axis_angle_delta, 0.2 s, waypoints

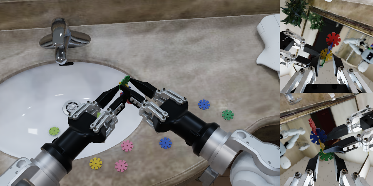R 503 -47 307, 69 72 2, -68 64 37, 31. L 503 -31 286, 72 -70 2, 65 66 -39, 31. Camera 82 -33 963, 52 -4 -85, -8 -100 0

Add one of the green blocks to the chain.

right position: -0.1 -0.3 -1.4; rotation: -0.45 0.87 -0.19 2.1; gripper: 1.7
left gripper: 1.8
